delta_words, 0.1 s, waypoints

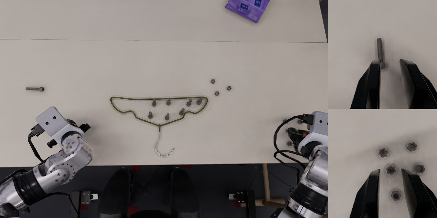R 410 675 115, 12 82 56, 98 1 -22, 25. L -242 671 126, -48 72 51, 73 0 68, 22. Camera 719, 5 97 25, 100 -5 0

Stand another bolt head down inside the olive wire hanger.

R left 1 away 1 tipaway 0 open 1 L left 13 down 3 away 2 ccw 3
